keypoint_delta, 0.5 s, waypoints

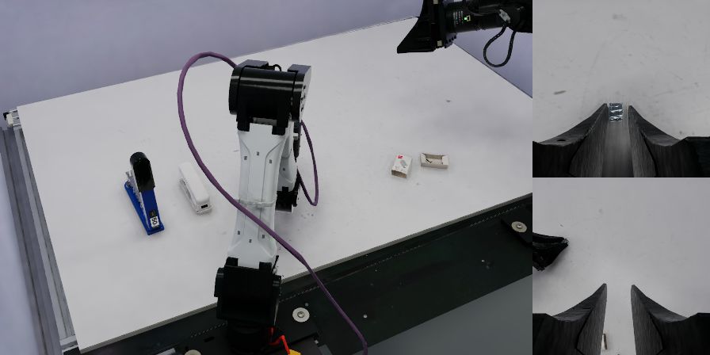R 275 543 989, -84 36 41, 51 27 82, 25. L 4 738 896, -15 23 96, 99 0 15, 20. Camera 755, 0 67 74, 100 0 0

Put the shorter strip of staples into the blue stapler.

R500500500498499497503502504 L498501500490501499509501502
